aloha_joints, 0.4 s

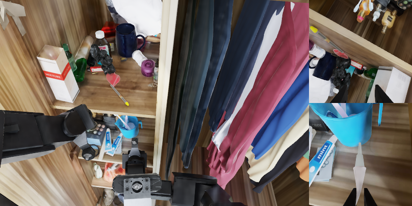R joints -33 6 82 -96 -27 -83 42, 424 24 94, 82 4 -57, 1 -100 -6, 8. L joints -6 -170 13 140 25 -2 -18, 344 156 468, 78 -12 -61, -17 90 -40, 29. Camera -70 -10 983, 66 -6 -75, -6 -100 3
[-0.097, -2.969, 0.227, 2.438, 0.431, -0.029, -0.323, 0.29, -0.579, 0.112, 1.428, -1.682, -0.469, -1.442, 0.736, 0.08]

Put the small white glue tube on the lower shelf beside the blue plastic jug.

[-0.097, -2.969, 0.227, 2.438, 0.431, -0.029, -0.323, 0.30, -0.546, 0.058, 1.332, -1.507, -0.464, -1.394, 0.808, 0.00]
